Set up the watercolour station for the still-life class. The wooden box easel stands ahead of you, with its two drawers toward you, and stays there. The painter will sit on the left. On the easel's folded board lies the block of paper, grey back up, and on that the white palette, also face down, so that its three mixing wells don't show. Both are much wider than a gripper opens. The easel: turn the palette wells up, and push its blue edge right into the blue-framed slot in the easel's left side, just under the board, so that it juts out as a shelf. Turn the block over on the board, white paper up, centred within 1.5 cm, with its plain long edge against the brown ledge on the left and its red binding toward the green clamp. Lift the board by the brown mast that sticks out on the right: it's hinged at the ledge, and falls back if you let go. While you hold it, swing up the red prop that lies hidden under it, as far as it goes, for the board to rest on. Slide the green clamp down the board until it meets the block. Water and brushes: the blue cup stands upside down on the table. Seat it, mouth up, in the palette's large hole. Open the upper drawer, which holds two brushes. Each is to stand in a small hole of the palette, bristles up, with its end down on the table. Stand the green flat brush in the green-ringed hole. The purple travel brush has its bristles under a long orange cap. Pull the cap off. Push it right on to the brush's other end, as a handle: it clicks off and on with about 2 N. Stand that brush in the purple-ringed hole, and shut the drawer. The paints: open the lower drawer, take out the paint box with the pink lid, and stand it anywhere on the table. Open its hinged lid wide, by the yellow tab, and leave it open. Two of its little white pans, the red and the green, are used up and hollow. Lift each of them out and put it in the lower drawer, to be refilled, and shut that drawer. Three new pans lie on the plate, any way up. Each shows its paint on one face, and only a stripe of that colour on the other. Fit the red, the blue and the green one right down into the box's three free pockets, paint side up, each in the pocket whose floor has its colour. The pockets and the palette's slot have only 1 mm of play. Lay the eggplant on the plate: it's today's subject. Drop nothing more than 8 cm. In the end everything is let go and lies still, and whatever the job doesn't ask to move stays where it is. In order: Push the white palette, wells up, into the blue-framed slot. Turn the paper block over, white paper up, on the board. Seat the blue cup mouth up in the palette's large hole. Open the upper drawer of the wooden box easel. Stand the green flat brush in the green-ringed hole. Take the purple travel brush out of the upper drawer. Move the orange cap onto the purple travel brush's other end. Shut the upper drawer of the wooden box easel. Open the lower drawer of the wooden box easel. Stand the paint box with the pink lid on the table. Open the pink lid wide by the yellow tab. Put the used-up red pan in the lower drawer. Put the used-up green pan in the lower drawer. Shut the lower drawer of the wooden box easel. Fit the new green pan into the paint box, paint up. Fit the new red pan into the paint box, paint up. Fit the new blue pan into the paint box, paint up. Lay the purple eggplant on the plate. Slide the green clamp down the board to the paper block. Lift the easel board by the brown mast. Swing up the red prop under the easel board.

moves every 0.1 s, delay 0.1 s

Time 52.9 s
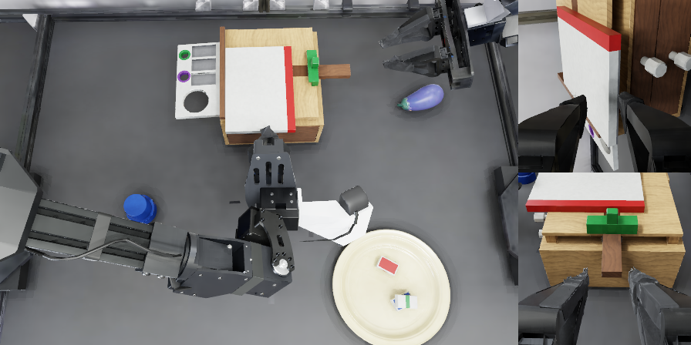C572 R539633335405531499499501600029 L498639305502547588501588453024

L502508502486502502500
L502505502493500500500
L501503501
L502502500
L502502501
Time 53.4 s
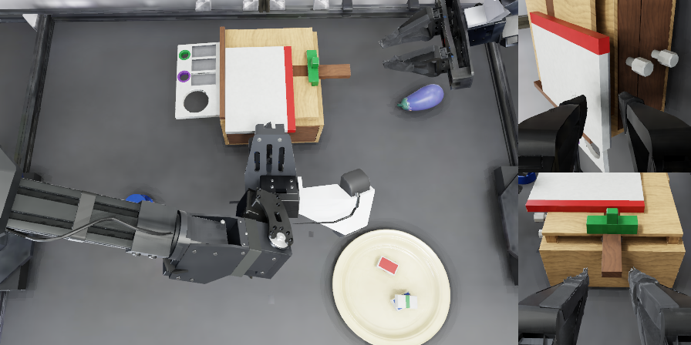C572 R539633335405531499499501600029 L498640306502556583499583444024

L502502501
L502501501
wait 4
L499502500
L500502500
L499502500
L500502500
L498502506500499501500
L496502512500497501500
L494501518500496500500
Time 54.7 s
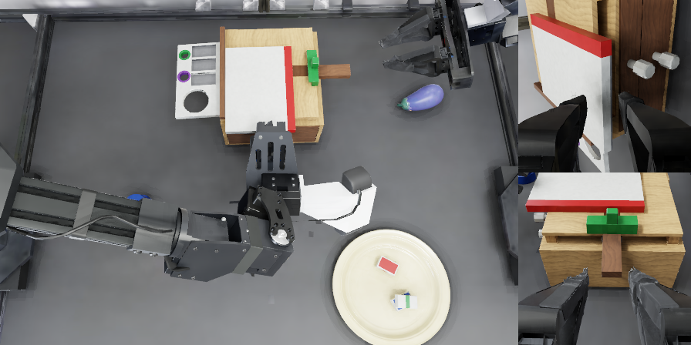C572 R539633335405531499499501600029 L498640307502557582500582443024

L494502519500495500500
L496501513
L496500511
L496500511500498500500
L495501512500497500500
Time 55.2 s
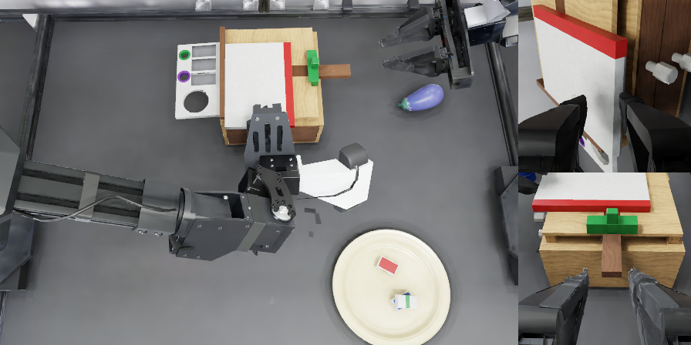C572 R539633335405531499499501600029 L497641313498557582503582443024

L495500510501497501500
L495500509
L496501509500498501500
L496501510500497500500
L494501511500497500500
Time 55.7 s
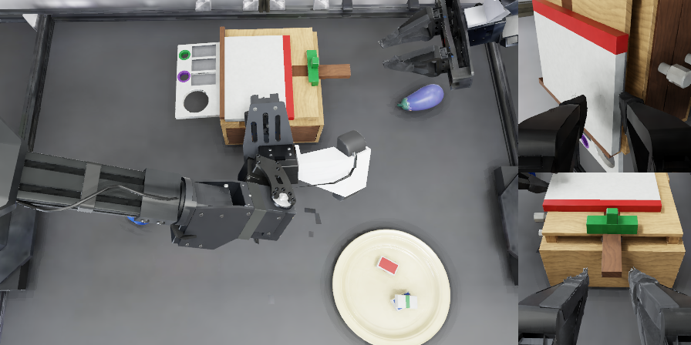C572 R539633335405531499499501600029 L496641316496557582504582443024

L496501509
L497500505
L498500503
L498500502
L498500502
